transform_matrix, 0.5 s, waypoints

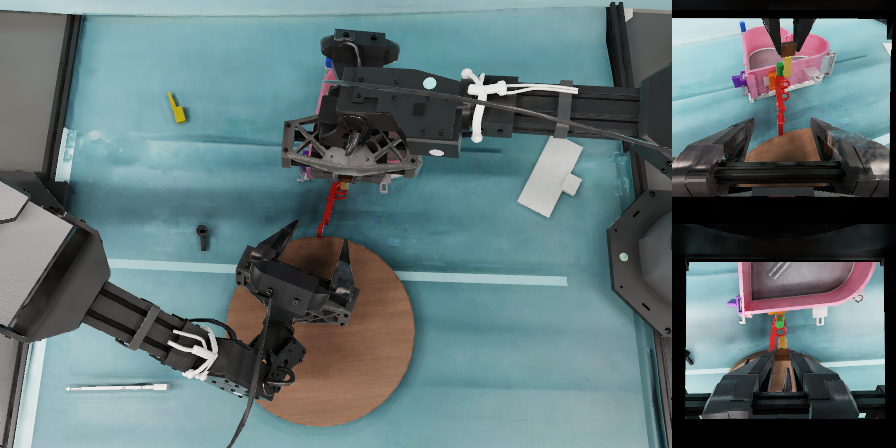R 84 0 112, 3 -1 -100, -6 -100 0, 17. L 15 31 54, 90 -33 -27, -34 -94 -1, 64. Camera -184 37 815, 27 -3 -96, 2 -100 4
right matrix: 0.998 -0.057 0.031 0.084 -0.057 -0.998 -0.006 0.000 0.031 0.004 -0.999 0.112; gripper: 0.017
left matrix: 0.254 -0.344 0.904 0.015 -0.099 -0.939 -0.329 0.031 0.962 -0.006 -0.273 0.054; gripper: 0.064

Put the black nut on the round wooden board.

right matrix: 0.998 -0.057 0.025 0.086 -0.057 -0.998 -0.001 0.003 0.025 0.000 -1.000 0.108; gripper: 0.000
left matrix: 0.254 -0.343 0.904 0.015 -0.099 -0.939 -0.329 0.031 0.962 -0.006 -0.273 0.054; gripper: 0.065
